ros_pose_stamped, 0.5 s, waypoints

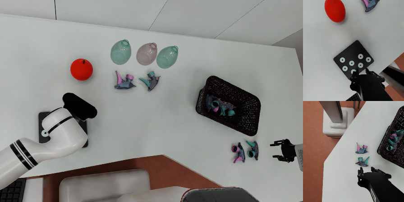R 133 -612 129, 5 1 -100, 100 7 5, 40. L 230 218 53, 0 0 -100, -58 -82 0, 33. Camera 158 207 861, 24 -35 -91, -10 -94 34
right_pose: {position: {x: 0.1328, y: -0.6118, z: 0.1286}, orientation: {x: 0.681, y: 0.731, z: 0.021, w: 0.017}}
right_gripper: {position: 0.0404}
left_pose: {position: {x: 0.2303, y: 0.2176, z: 0.0529}, orientation: {x: 0.953, y: -0.302, z: 0.000, w: 0.000}}
left_gripper: {position: 0.0328}

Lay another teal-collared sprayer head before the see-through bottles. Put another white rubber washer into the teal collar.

right_pose: {position: {x: 0.1248, y: -0.6152, z: 0.0839}, orientation: {x: 0.666, y: 0.746, z: 0.023, w: 0.004}}
right_gripper: {position: 0.0411}
left_pose: {position: {x: 0.2301, y: 0.2176, z: 0.0528}, orientation: {x: 0.953, y: -0.302, z: -0.001, w: 0.000}}
left_gripper: {position: 0.0324}
